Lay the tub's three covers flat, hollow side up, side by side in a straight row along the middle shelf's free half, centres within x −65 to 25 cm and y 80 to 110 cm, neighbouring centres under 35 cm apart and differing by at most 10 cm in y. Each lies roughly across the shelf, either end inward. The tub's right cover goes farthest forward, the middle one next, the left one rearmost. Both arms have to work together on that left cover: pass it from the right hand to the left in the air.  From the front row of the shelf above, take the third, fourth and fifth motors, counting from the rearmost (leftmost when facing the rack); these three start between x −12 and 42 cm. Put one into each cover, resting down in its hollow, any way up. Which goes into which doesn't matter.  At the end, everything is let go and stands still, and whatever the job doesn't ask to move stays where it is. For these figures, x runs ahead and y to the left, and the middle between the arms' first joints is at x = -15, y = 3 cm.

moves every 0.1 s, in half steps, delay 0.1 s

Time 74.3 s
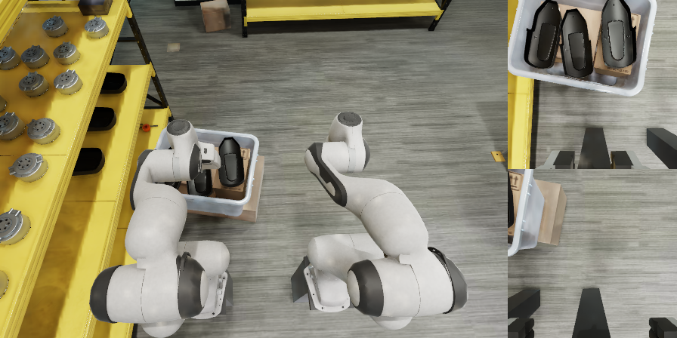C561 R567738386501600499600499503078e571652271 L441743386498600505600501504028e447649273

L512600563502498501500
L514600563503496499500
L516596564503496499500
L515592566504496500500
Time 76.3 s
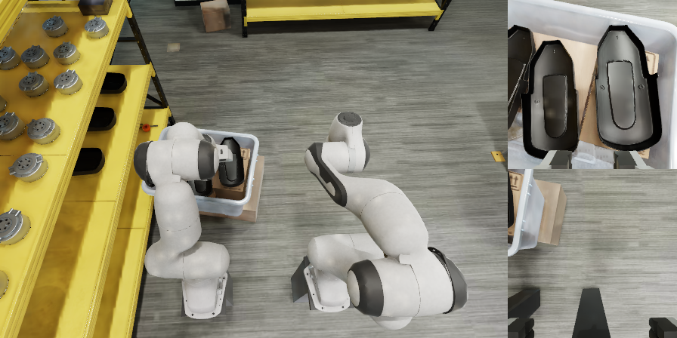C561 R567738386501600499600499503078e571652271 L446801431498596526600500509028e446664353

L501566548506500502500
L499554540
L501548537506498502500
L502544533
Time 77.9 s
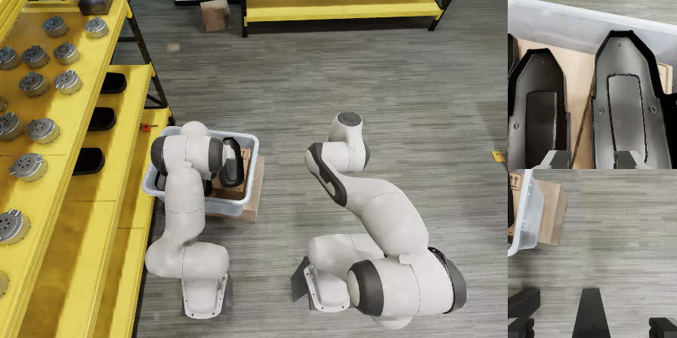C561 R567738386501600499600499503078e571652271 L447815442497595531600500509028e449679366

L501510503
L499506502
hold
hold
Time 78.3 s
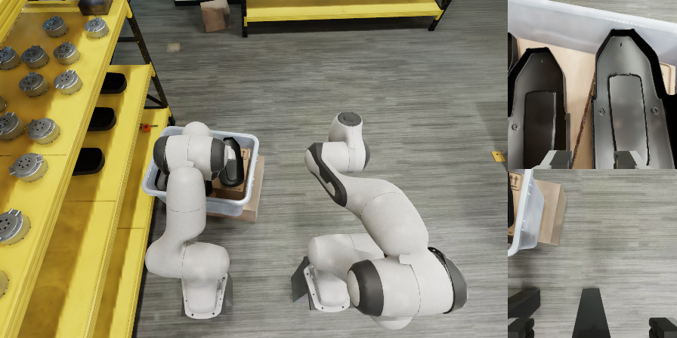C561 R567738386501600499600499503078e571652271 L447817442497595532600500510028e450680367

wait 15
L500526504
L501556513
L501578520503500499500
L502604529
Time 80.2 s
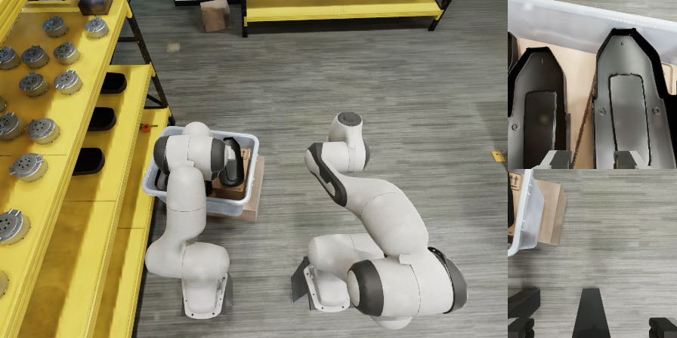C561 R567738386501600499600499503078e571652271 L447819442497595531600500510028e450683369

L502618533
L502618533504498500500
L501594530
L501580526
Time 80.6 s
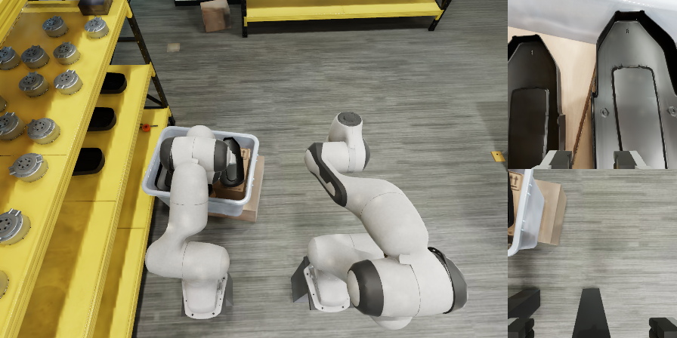C561 R567738386501600499600499503078e571652271 L447832445497595532600500509028e451693374

L502566522
L501558520
L500554517
L500550515
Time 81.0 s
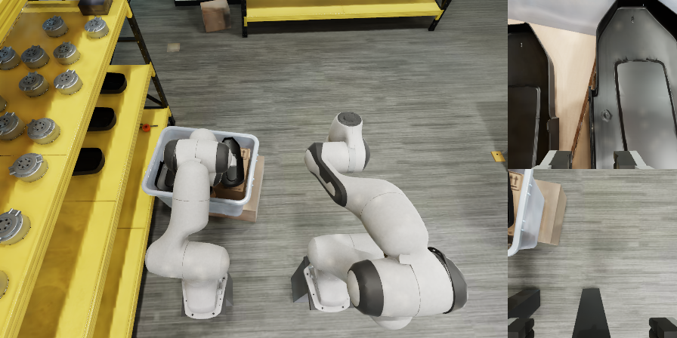C561 R567738386501600499600499503078e571652271 L447839446497595532600501509028e451700377

L501546513
L499544513
L500542511
L500542511
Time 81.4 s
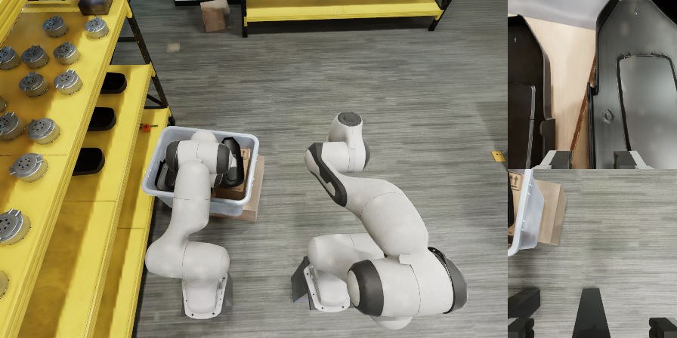C561 R567738386501600499600499503078e571652271 L447842446497595532600501509028e451704378

L500538511
L500534511
L500528511
L500524511
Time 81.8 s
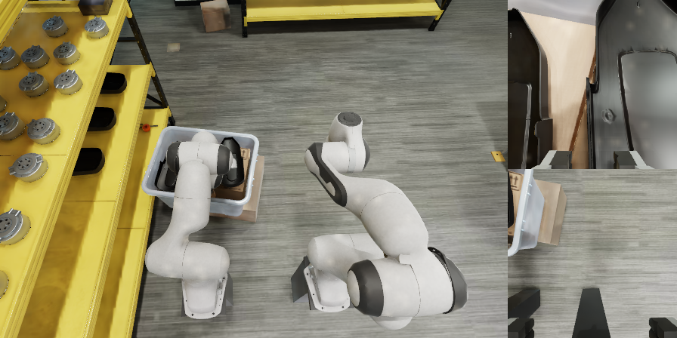C561 R567738386501600499600499503078e571652271 L447845446497595532600501509028e451706378

L501522509
L501520509
L500520506
L502516505
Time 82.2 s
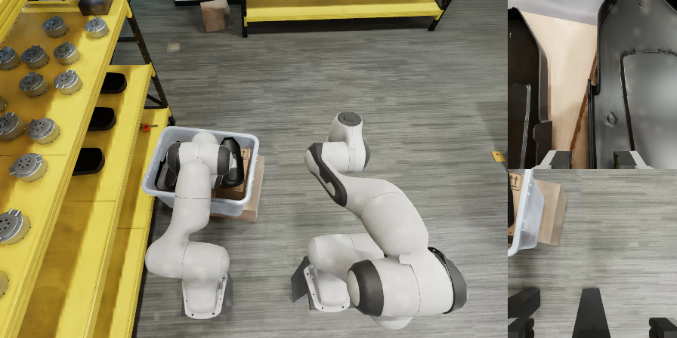C561 R567738386501600499600499503078e571652271 L447846447496594533599500510028e451707379

L503508503
L504502501
L502496501
L500494500
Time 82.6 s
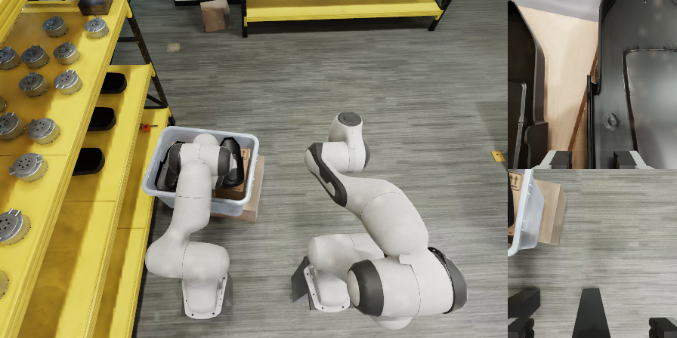C561 R567738386501600499600499503078e571652271 L447848448497594533599500511028e451710379

L501494498
L501494498
L499494497
L501494498
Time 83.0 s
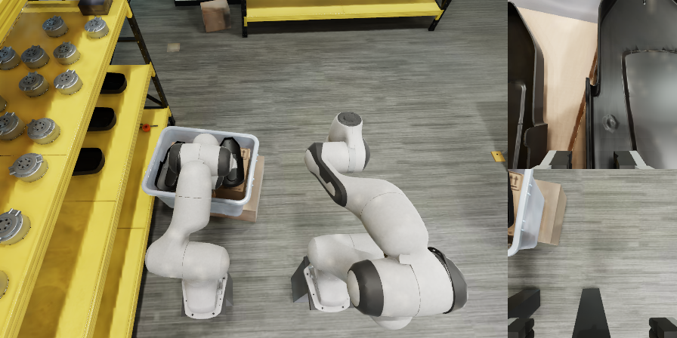C561 R567738386501600499600499503078e571652271 L447848448497594534599500511028e451710379

L501494498
L501494498
L501494498
L501494498
L501494498
L501496496
L500496496
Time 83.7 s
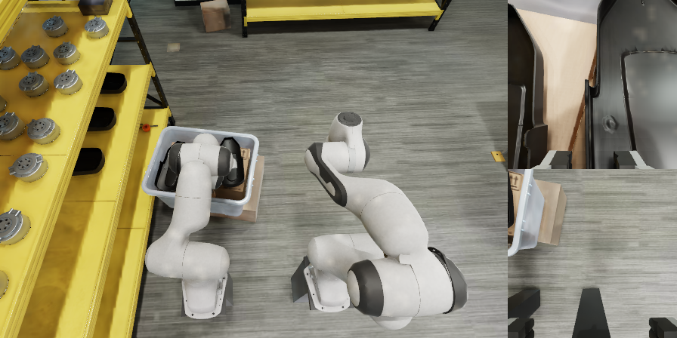C561 R567738386501600499600499503078e571652271 L447847448497594534599500510028e451709379

L500498494
L500498494
L498500493
L500500494
L500498496
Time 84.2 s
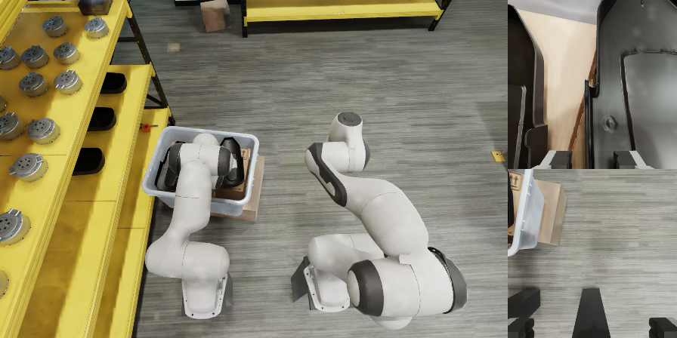C561 R567738386501600499600499503078e571652271 L447847448497594534599500510028e451709379

hold
L500498500500500500472
L500500500500500500472
L500502500500500500487
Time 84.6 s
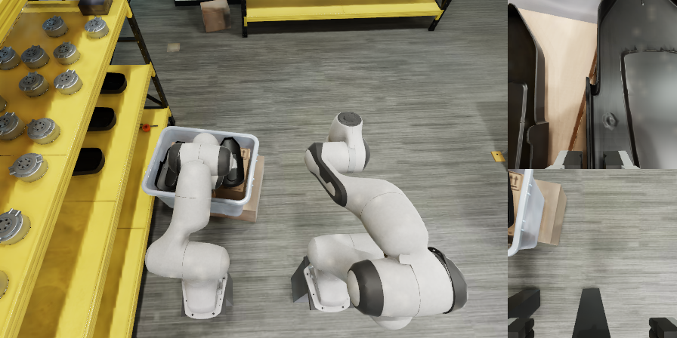C561 R567738386501600499600499503078e571652271 L447847447497594533599500511004e451709379

hold
hold
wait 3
L500472504
L502440507
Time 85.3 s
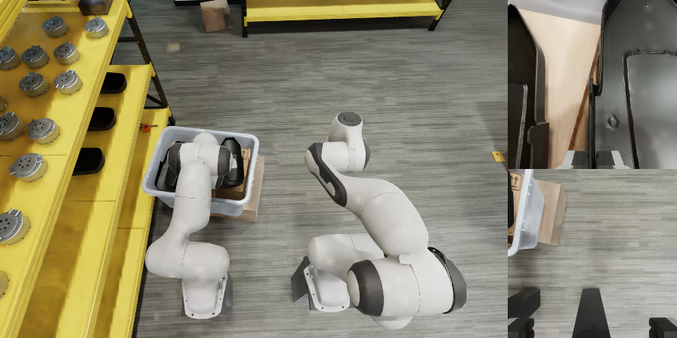C561 R567738386501600499600499503078e571652271 L447847447496594533599500510004e451707379

L503406510
L502378512
L503356514500500496496
L503344514500498494496
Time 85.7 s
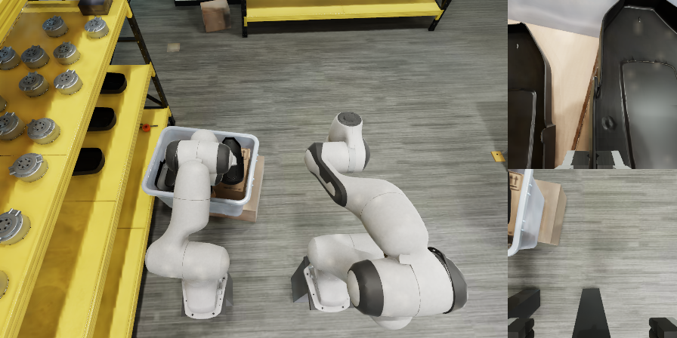C561 R567738386501600499600499503078e571652271 L447835449496595532599500510005e450698376

L502334512500498489496
L496332505501500487496
L492334499499500487496
L487336495499502487496
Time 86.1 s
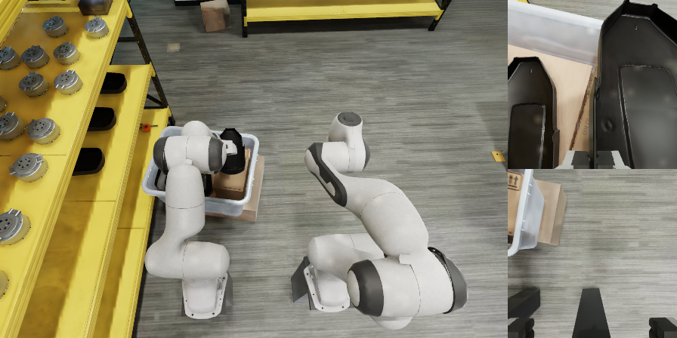C561 R567738386501600499600499503078e571652271 L450813451501595531599495511005e446681367

L487382495499502491496
L487428495
L489470496
L492494499
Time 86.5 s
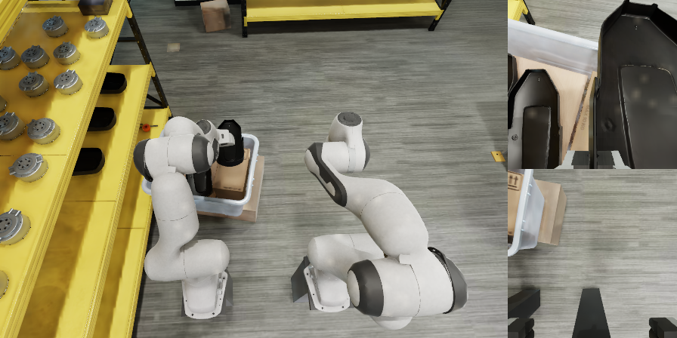C561 R567738386501600499600499503078e571652271 L449798450505595530599492510005e441670359

L494500504
L492498510
L491496512
L493496512
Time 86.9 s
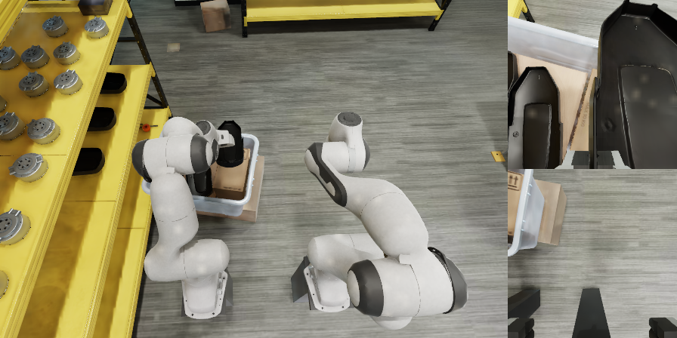C561 R567738386501600499600499503078e571652271 L448798449505595530599492510005e440670359

L498498510
L502500507
L504500506
L504502506
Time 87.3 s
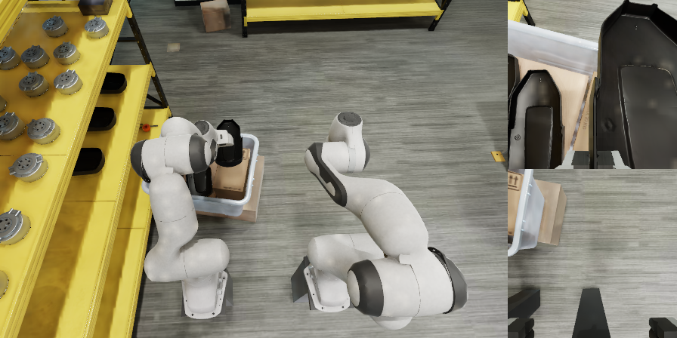C561 R567738386501600499600499503078e571652271 L448798450505595531599491510005e439670359

L502502505
L500502504
L500504504
L501504503
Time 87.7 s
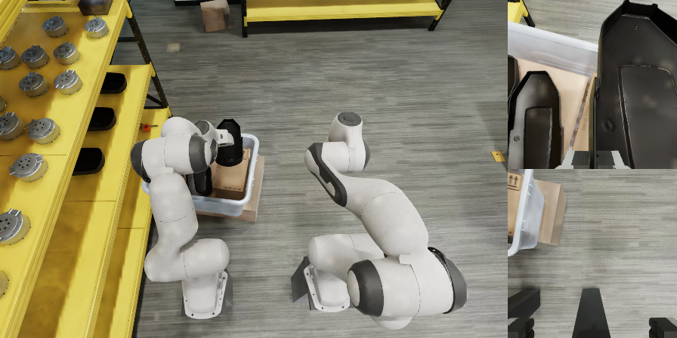C561 R567738386501600499600499503078e571652271 L448797450505595531599491510005e439670359

L499504502
L500504500
hold
hold
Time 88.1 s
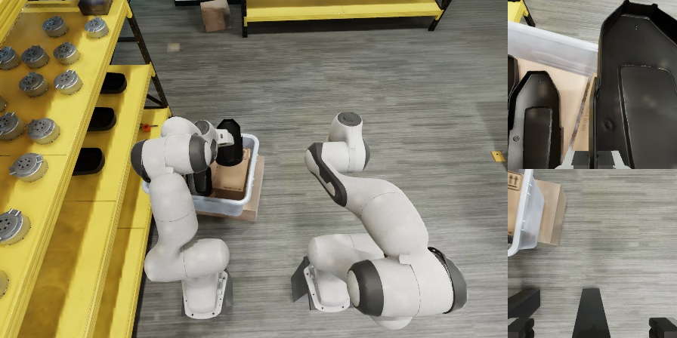C561 R567738386501600499600499503078e571652271 L448798450505595531599491510005e439670359

hold
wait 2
L471494491502492501496
L443488480503484503496
L419484470505476504496
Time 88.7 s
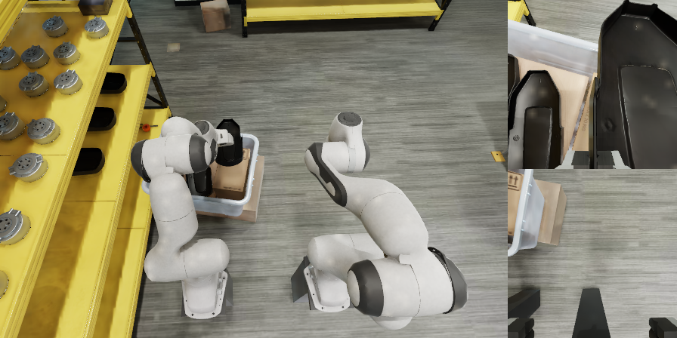C561 R567738386501600499600499503078e571652271 L446798451504595531599491513005e439670359

L427482467505480504496
L426476458503478503496
L428468453503478503496
L420460447505474504496
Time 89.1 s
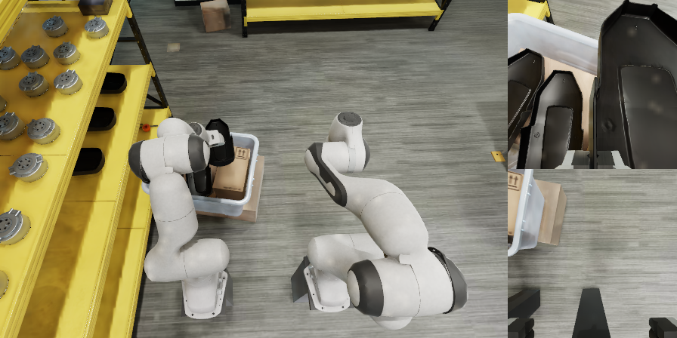C561 R567738386501600499600499503078e571652271 L434798449499594533597493524005e437670358

L434458450505478504496
L432458448506478502496
L433458446504476501496
L424460442506472502496
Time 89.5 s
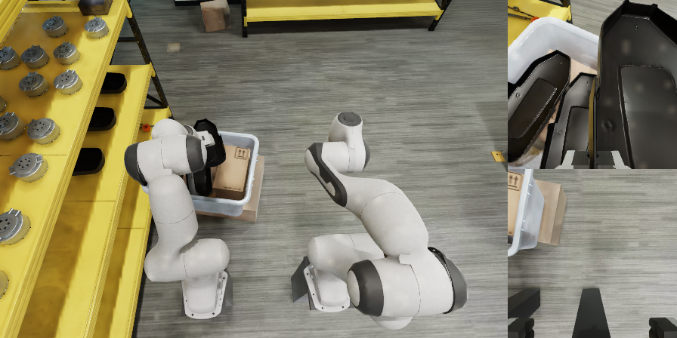C561 R567738386501600499600499503078e571652271 L422796445493594535594495534005e436668356

L436462449504476501496
L435464447504476501496
L436464445506474502496
L429462440506472502496
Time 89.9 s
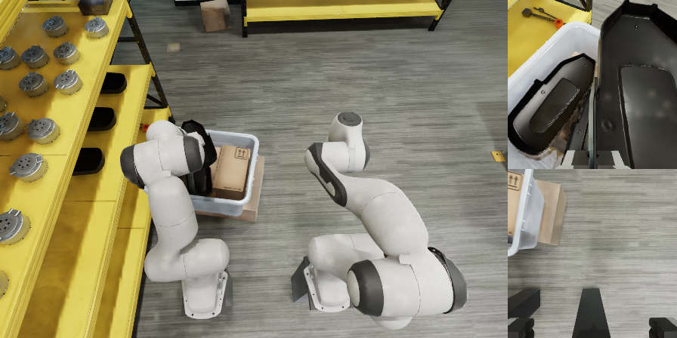C561 R567738386501600499600499503078e571652271 L410794440487593535590496544005e435666354

L442466445506476502496
L444466441506476502496
L440466440506474502496
L433464435506472502496
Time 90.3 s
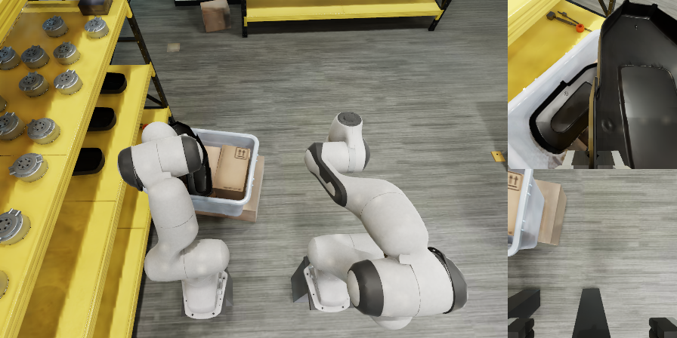C561 R567738386501600499600499503078e571652271 L399792435481592535584497554005e435664352

L447468443506476502496
L447468438506476500496
L446468436506474500496
L437468430506470500496
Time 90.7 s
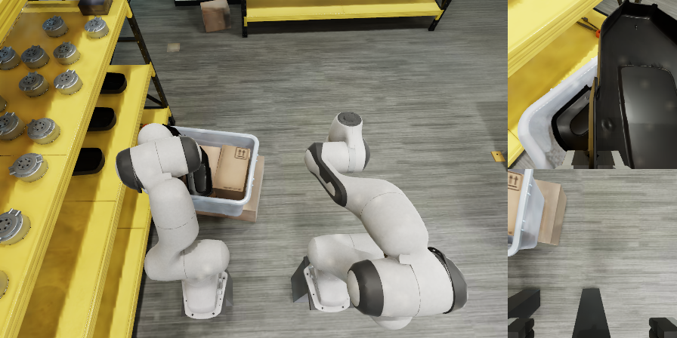C561 R567738386501600499600499503078e571652271 L388790429475591534577497563005e434663351

L449470437506476500496
L450470435506474502496
L450472431506472500496
L443472426507470503496
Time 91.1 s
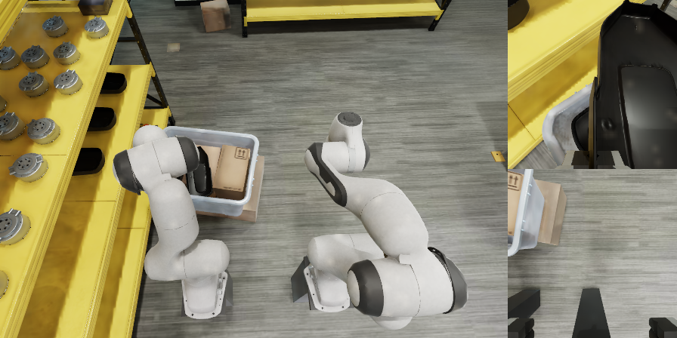C561 R567738386501600499600499503078e571652271 L377789422469590532569498573005e433663350

L457474436506476500496
L456476431508474501496
L453478428508472501496
L445478420508470501496
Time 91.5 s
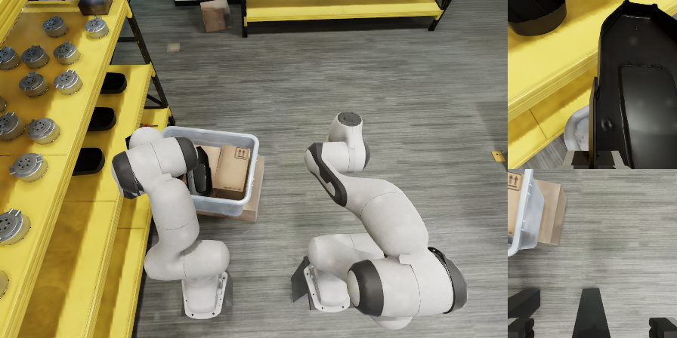C561 R567738386501600499600499503078e571652271 L368787415464588530559497580005e432662349

L456480431506476500496
L455482429506474500496
L450482425508472501496
L443484415507468503496
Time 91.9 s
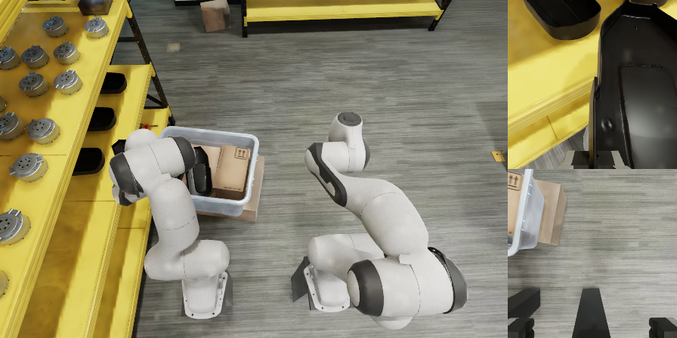C561 R567738386501600499600499503078e571652271 L359786407459587526549497587005e431662349

L454486426507474503496
L453490423507474503496
L452492421507472503496
L444494412507468503496
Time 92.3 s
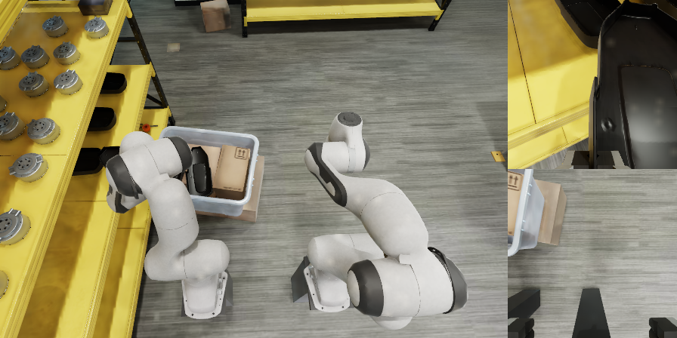C561 R567738386501600499600499503078e571652271 L351785399455586523539495592005e429662348

L455496424506474502496
L454500420507474505496
L453502417507472505496
L448504409506468507496
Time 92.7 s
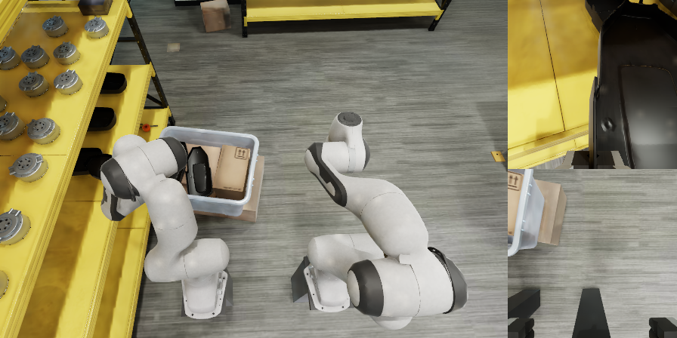C561 R567738386501600499600499503078e571652271 L343785389451585520527493596005e425662347

L456504420504472506496
L453506422504472506496
L452506419504472506496
L444508412506468507496
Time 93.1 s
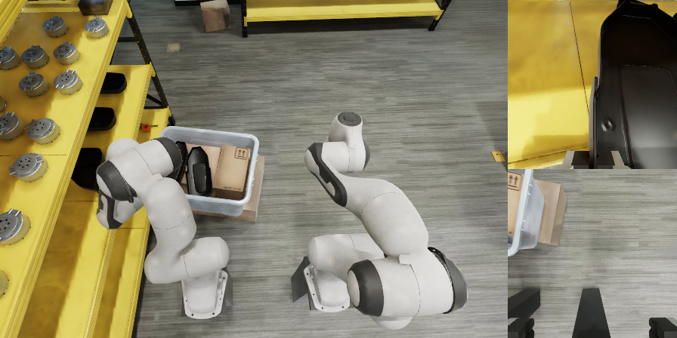C561 R567738386501600499600499503078e571652271 L336786379447584515515492599005e422663346

L453506423504474506496
L445514433503478503496
L436522445503480503496
L423530450504480501496
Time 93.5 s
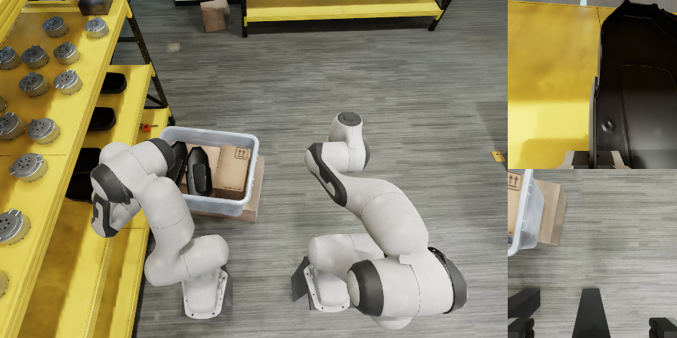C561 R567738386501600499600499503078e571652271 L328787370445583510504491600005e417665346

L433530463504486501496
L432542477502492501496
L433548489503496499496
L435550496
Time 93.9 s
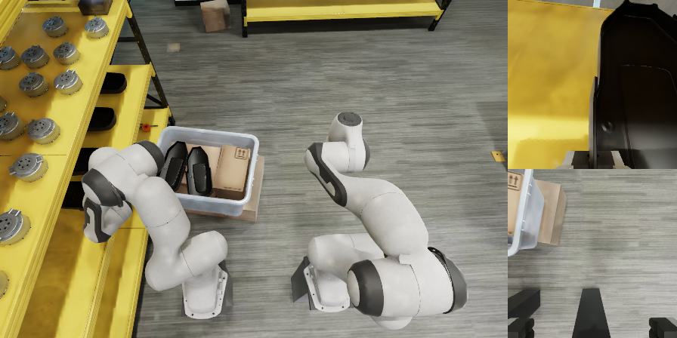C561 R567738386501600499600499503078e571652271 L319792365445583508499490599005e409669346

L438546495
L455532493
L470530495501498498496
L482528497
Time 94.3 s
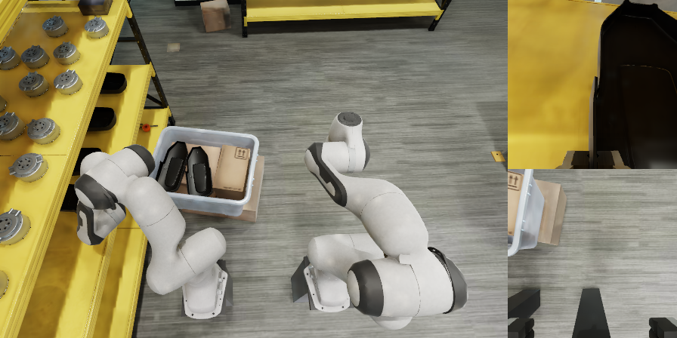C561 R567738386501600499600499503078e571652271 L312798365445583508498490599004e402675346

L486528497
L487526495
L487524495
L486522492
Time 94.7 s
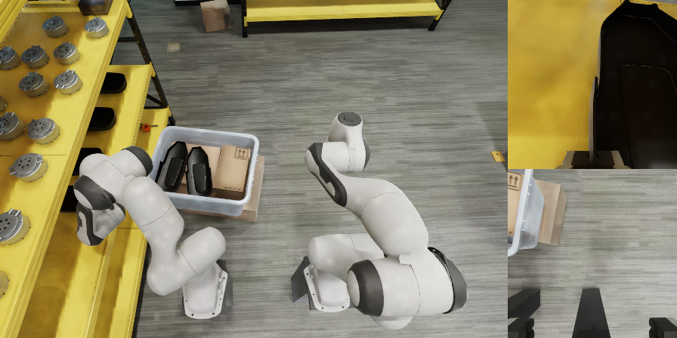C561 R567738386501600499600499503078e571652271 L311802366446584507498490600004e399678347

L488520493
L488518493
L488514493
L490506494
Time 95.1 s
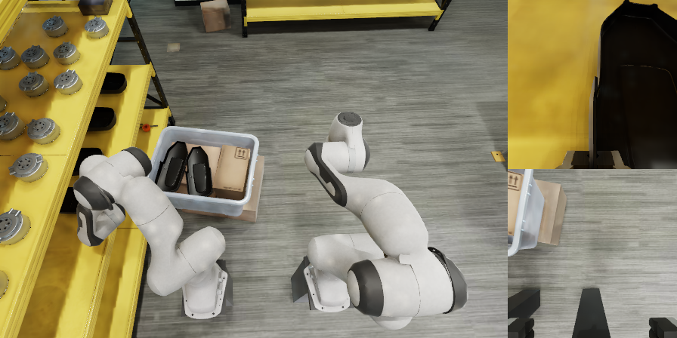C561 R567738386501600499600499503078e571652271 L310805366447584507498491600005e398680348

L491504494
L492500493
L494500493
L494500493
